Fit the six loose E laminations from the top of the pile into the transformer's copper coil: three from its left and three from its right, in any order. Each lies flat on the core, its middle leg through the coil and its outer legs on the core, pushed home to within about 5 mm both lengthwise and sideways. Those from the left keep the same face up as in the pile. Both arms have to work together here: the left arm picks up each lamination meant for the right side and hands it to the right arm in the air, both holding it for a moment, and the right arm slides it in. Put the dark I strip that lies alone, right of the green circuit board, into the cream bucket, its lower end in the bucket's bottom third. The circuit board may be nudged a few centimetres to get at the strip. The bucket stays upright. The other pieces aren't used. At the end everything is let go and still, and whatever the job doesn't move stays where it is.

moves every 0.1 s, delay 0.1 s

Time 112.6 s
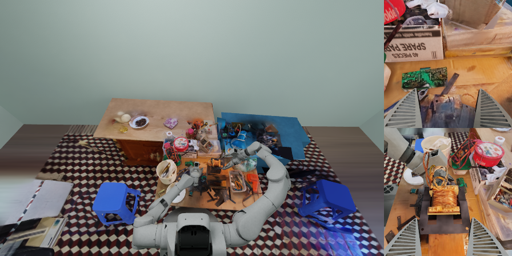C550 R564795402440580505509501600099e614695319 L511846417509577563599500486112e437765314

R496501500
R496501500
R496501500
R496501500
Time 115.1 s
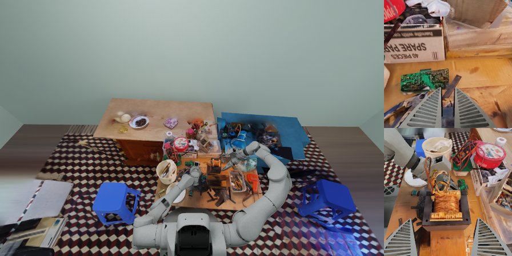C550 R564793401441580504509502600119e615693318 L511849420508576564599501487022e439765314

R525494488e510504484 L504507500
R528497482500499498500e511506480 L502506504
R521497486 L502503505
R509497495 L502503506
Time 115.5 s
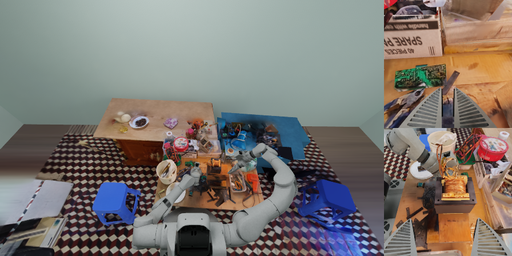C550 R574792394443582503508502600119e618694312 L512853420508577563599501487021e442765314

R503498499 L503505507e508500500
L503507508e509499501
L506511504
L504509508
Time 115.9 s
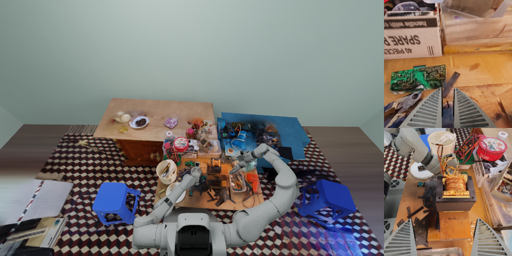C550 R575791394443582504509501600119e619694310 L513857422508577563599501487021e444765315

L503506511
L502503511501504499500
L501500511501507499500
L495499509501504501500
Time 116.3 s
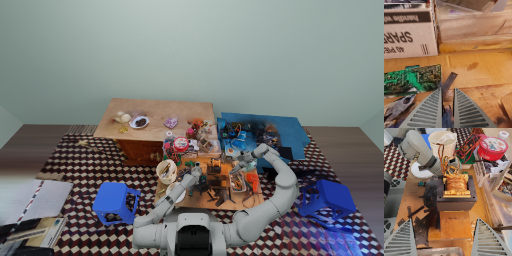C550 R576791394443582503508501600119e619694310 L515860424512577563598499483021e446762318

L495499507501505501500
L498499506501507501500
L495498509501507501500
L497497509501510500500
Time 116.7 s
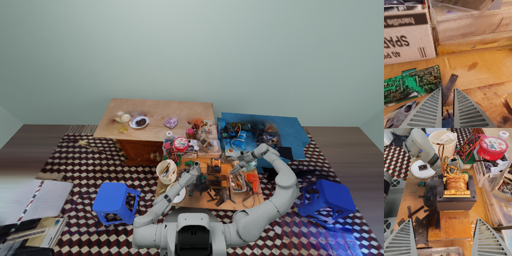C550 R576791394443582503508501600119e619694310 L514860426517577562597500474021e442761320

L496498508501512501500
L494497506501513501500
L496496505501515501500
L495497504501515501500
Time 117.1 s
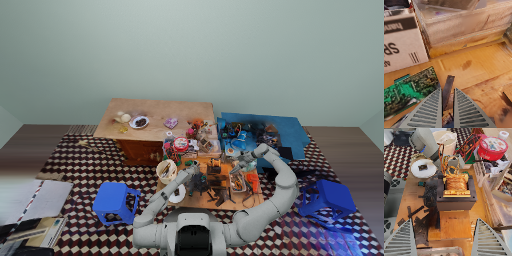C550 R576791394443582503508501600119e619694310 L515860427526577558591499460021e438758323

L495497505501515501500
L495497505501513500500
L495496506501511500500
L496496506501506501500
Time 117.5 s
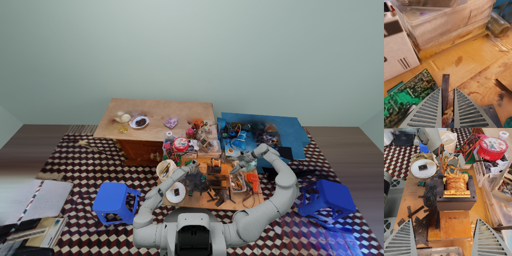C550 R576791394443582503508501600119e619694310 L515861426540577550579499439021e432752328

L497496506
L499498503
L499499502
L499499502
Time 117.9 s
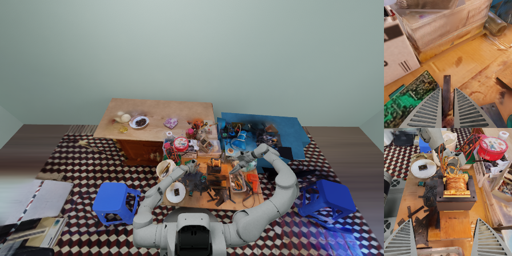C550 R576791394443582503508501600119e619694310 L514860427541577549577500436021e432751329

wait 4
L500501501
L500502501
L501502500
L501502500
L501502500
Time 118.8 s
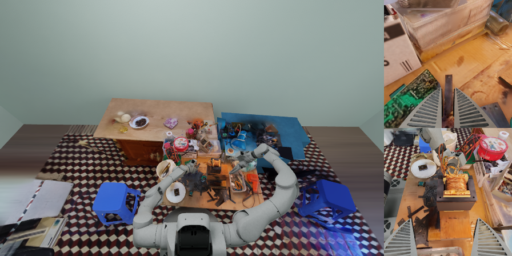C550 R576791394443582503508501600119e619694310 L513861428540577549577501436021e432750329

L501502500500501499500
L501501500
L500501501
hold
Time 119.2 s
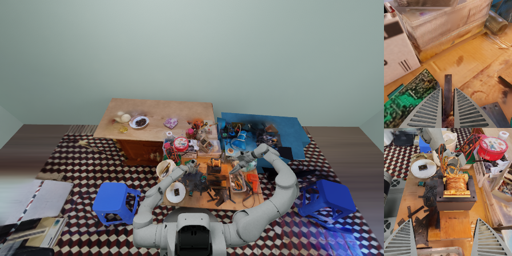C550 R576791394443582503508501600119e619694310 L514861428541577549576500436021e432750330

hold
hold
hold
L501501499500500500495
L501502499500500500495
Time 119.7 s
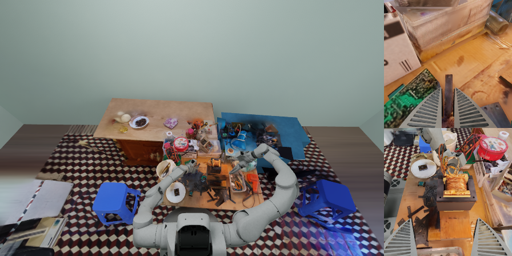C550 R576791394443582503508501600119e619694310 L513861428541577549576500436020e433750330

L501501499500500500494
L500501499500500500494
L500501499500500500495
L500501499500500500495
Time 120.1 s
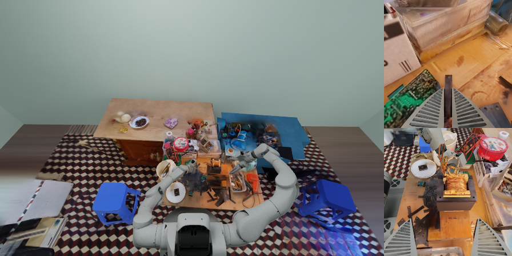C550 R576791394443582503508501600119e619694310 L514861428541577549576500435011e433750330

L500501499500500500495
L500501499500500500495
L500501499500500500495
L500500500500500500495
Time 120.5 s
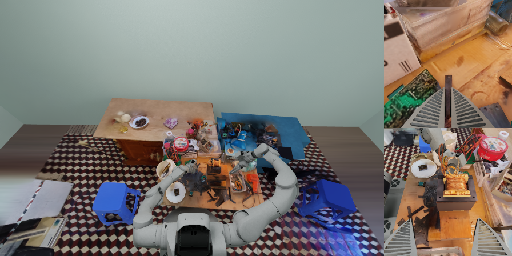C550 R576791394443582503508501600119e619694310 L514861428542576549576500436009e433750330

L501499501500500500507
L503498503
L504497504
L506497506
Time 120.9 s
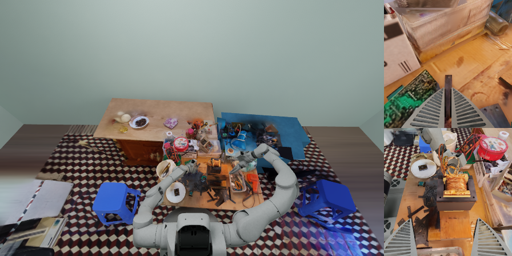C550 R576791394443582503508501600119e619694310 L514861429541576549577500436009e433750330

L507497507
L507496507
L507495507
L506484506
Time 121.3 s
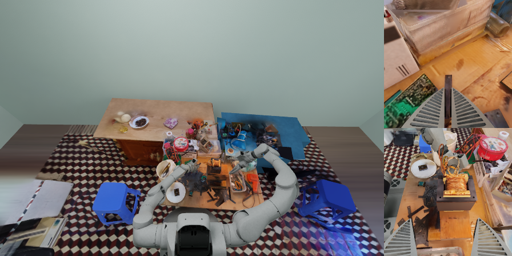C550 R576791394443582503508501600119e619694310 L516861430541577549577500436009e436749331

L505473505
L498466504500500501500
L493464502
L484460499498500502500
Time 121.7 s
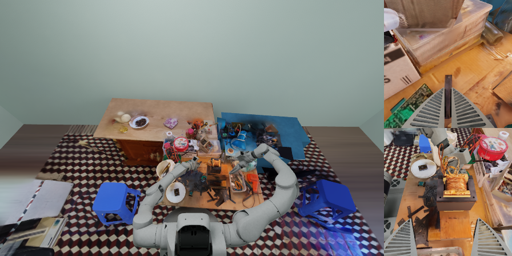C550 R576791394443582503508501600119e619694310 L517851431541577549576500435009e432747332

L476460496496499504500
L468457494495499506500
L465456492495500506500
L461455492495500506500e479484503
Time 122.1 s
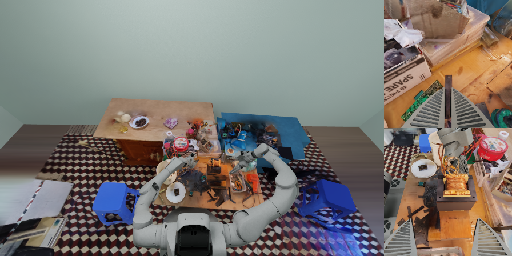C550 R576791394443582503508501600119e619694310 L510838428537582544577500436009e424744332

L461455492495500506500
L463456490495500506500
L463455491495499507500
L459453495496499507500
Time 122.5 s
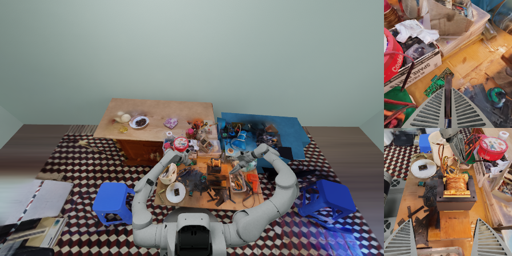C550 R576791394443582503508501600119e619694310 L494820420530589535576500435009e415733335

L452447501496498508500e476423514
L448447505497498508500e481424509
L451448508498497506500
L457460504498498505500
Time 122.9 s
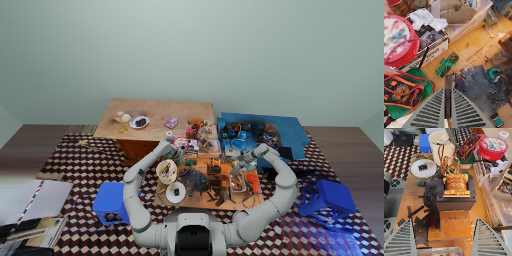C550 R576791394443582503508501600119e619694310 L480808414521594526576501435009e408711339

L461471502499499505500
L468476498498499504500
L470482496497499504500e498463496
L468484496497499504500
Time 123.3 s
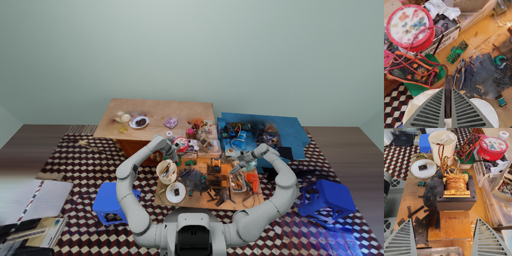C550 R576791394443582503508501600119e619694310 L464799412514597522577503436009e404694338

L468483498498499504500
L464491495497499505500
L465493495497499504500
L469493495497499504500
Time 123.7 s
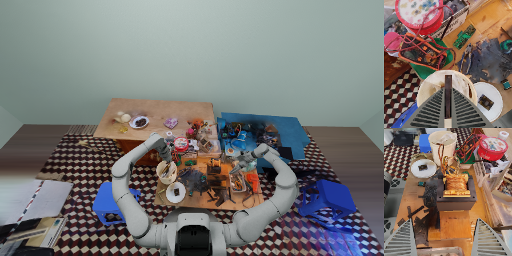C550 R576791394443582503508501600119e619694310 L448797407506599514577505436009e404683336

L472502495497500504500
L473509497498500503500
L484508496
L493517498499500501500e505495502
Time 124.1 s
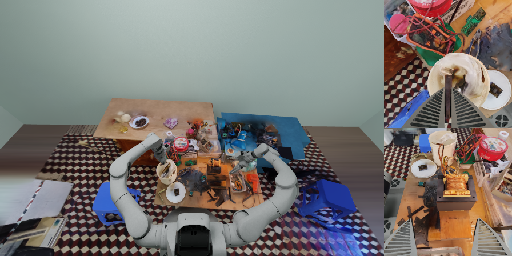C550 R576791394443582503508501600119e619694310 L437799404500600510577506436009e403680335

L495529498e509499506
L501515505
L504517505
L503529502
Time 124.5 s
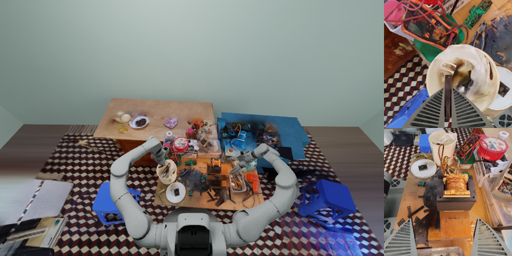C550 R576791394443582503508501600119e619694310 L434809403499600509577506436009e405681336

L501531500e510510508
L501531500e512510508
L505528506
L503526503
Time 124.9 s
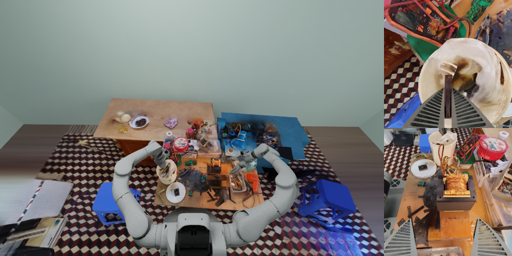C550 R576791394443582503508501600119e619694310 L434822403500600509577506436009e407686339

L501529501
L502532501
L503532499
L503527499
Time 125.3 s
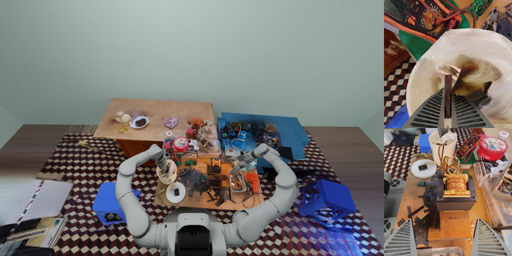C550 R576791394443582503508501600119e619694310 L434834403499600509577506436009e410693341

L502516500
L502513500
L502514501
L502514500
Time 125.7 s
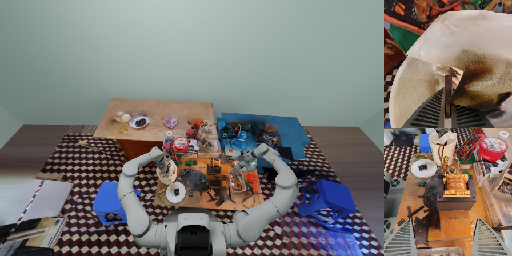C550 R576791394443582503508501600119e619694310 L434840403499600509577506436009e412697342

L502511501
L502508501
L502507501
L501506501
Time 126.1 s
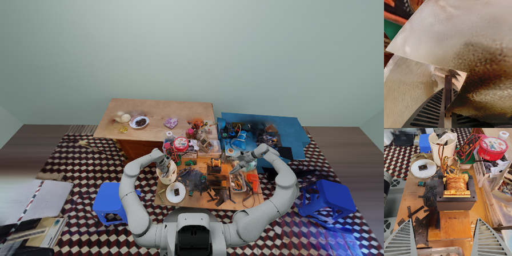C550 R576791394443582503508501600119e619694310 L434846403500600509577506436009e414700343

L501505501
L502505501
L502505501
L502505502
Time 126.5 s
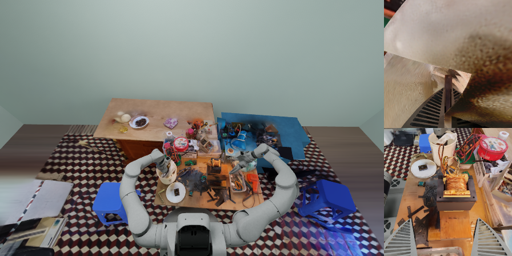C550 R576791394443582503508501600119e619694310 L434847403500600509577506436009e414701343

L502505502
L502505502
L502505502
L502505502
L502505502
L502505502
L502505502
L502505502
L502505502
L502505502
L502505502
L502505502
L502505502
L503507502
L504509502
L505511502
L506513502
L506514502
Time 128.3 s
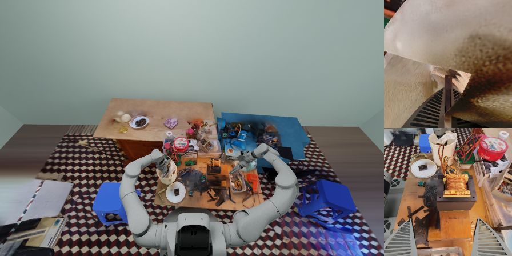C550 R576791394443582503508501600119e619694310 L434847403499600509577506436009e414701343

L507515502
L507515502
L507515502
L507515502
L507515502
L507515502
L507515502
L507515502
L507515502
L507515502
L507515502
L507515502
L507515502
L507515502500500499514
L507515502500500499511
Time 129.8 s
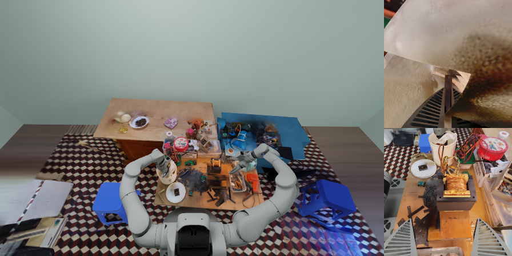C550 R576791394443582503508501600119e619694310 L434847403499600509577506436009e414701343

L507515502500500500506
L507515502
L507515502
L507515502
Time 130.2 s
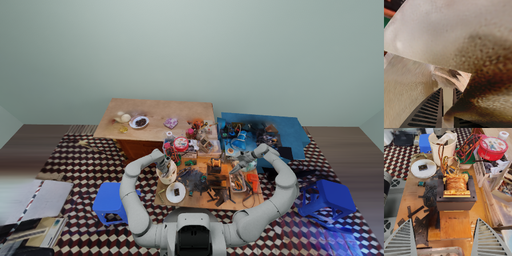C550 R576791394443582503508501600119e619694310 L434847403499600509577507436019e414701343

L507515502
L507515502
L507505502
L507495502
L507476502
L507457502
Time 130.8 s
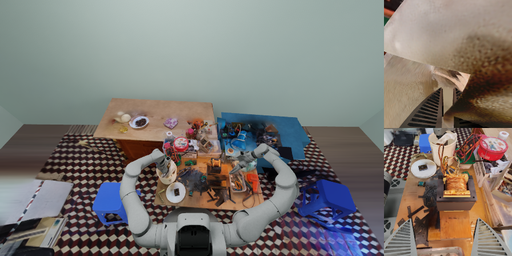C550 R576791394443582503508501600119e619694310 L434846403499600509577507436019e414700343

L502447504
L499446506
L499446506
L500447505
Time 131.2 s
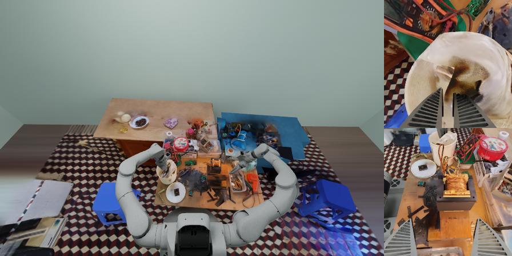C550 R576791394443582503508501600119e619694310 L435828402499600508577506436019e410689341

L500447505
L500447505
L501451503
L502456503
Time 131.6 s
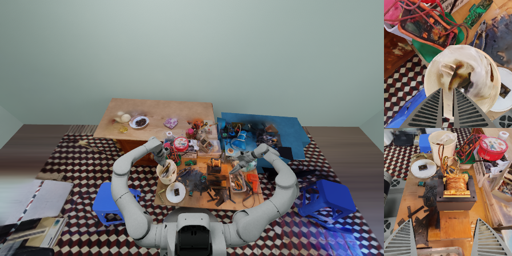C550 R576791394443582503508501600119e619694310 L435810403499600508577506436019e407680337

L502474502
L502489502e504489498
L502496500e504493500
L505493505
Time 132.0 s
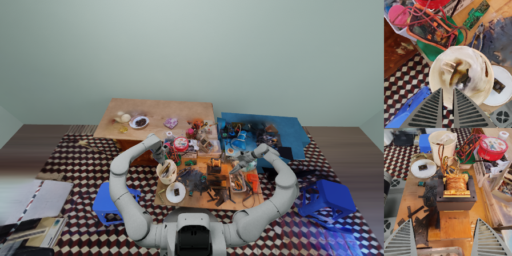C550 R576791394443582503508501600119e619694310 L434801402498600508577506436019e407674335

L505496503
L504497502
L502498501
L501498501
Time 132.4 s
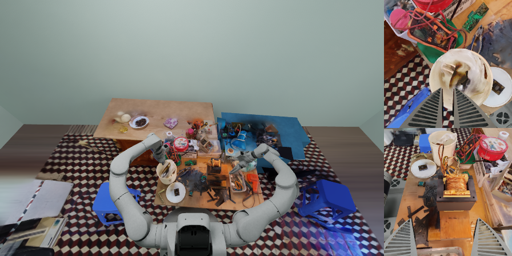C550 R576791394443582503508501600119e619694310 L435800403499600509577506436019e408673335

hold
hold
hold
hold
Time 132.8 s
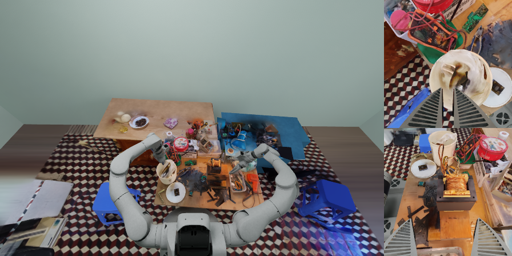C550 R576791394443582503508501600119e619694310 L435799404499600509577506436019e408673335

hold
hold
hold
hold
